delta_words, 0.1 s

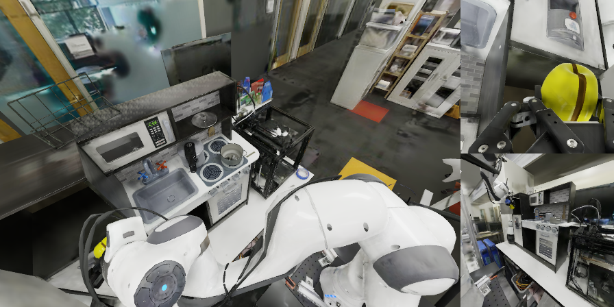R -345 538 138, -72 63 31, -38 2 -92, 57. Camera 987, -1 74 67, 100 1 0

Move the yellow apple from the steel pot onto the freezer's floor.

R left 69 down 5 away 16 tipaway 2 cw 2 tipleft 9 close 41
